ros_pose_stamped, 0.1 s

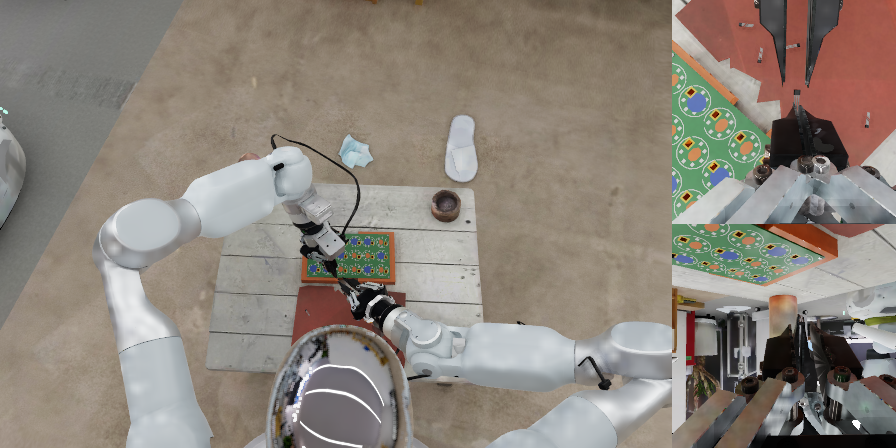R 443 11 420, 64 60 -49, -68 73 0, 12. L 460 29 413, -36 -32 -88, -68 74 1, 2. Camera -29 -4 1602, 46 3 -89, 5 -100 -1
right_pose: {position: {x: 0.4428, y: 0.0114, z: 0.4196}, orientation: {x: -0.316, y: 0.803, z: 0.187, w: 0.469}}
right_gripper: {position: 0.0119}
left_pose: {position: {x: 0.4600, y: 0.0292, z: 0.4127}, orientation: {x: 0.353, y: -0.902, z: 0.087, w: 0.231}}
left_gripper: {position: 0.0016}

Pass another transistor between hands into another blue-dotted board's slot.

right_pose: {position: {x: 0.4438, y: 0.0123, z: 0.4184}, orientation: {x: -0.316, y: 0.803, z: 0.187, w: 0.469}}
right_gripper: {position: 0.0131}
left_pose: {position: {x: 0.4610, y: 0.0281, z: 0.4143}, orientation: {x: 0.351, y: -0.903, z: 0.089, w: 0.231}}
left_gripper: {position: 0.0000}
